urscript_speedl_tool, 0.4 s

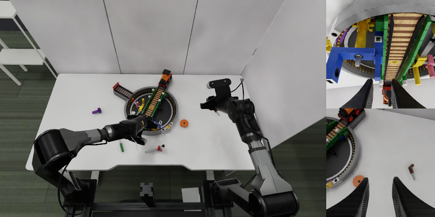R 220 649 424, -13 76 64, 97 -2 22, 26. L -55 811 416, 24 76 60, -94 2 35, 20. Camera 939, 2 86 51, 100 -3 0

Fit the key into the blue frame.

speedl(in_tool([-0.020, 0.064, 0.127, -0.01, -0.39, -0.16]), a=5) # right
rq_move(187) # right
speedl(in_tool([-0.018, 0.030, -0.039, -0.03, 0.00, -0.44]), a=5) # left
rq_move(204) # left
